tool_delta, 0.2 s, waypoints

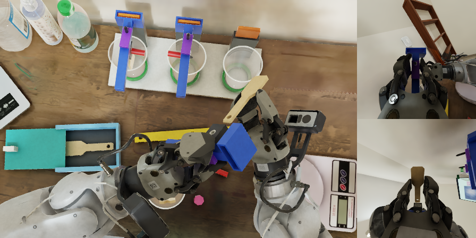R 122 728 160, -29 -42 86, -63 76 16, 30. L 52 658 56, 85 -42 31, 52 55 -65, 19. Camera 1007, 0 99 16, 100 0 0

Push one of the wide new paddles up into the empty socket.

R488503495500501501490 L500500500500500499481
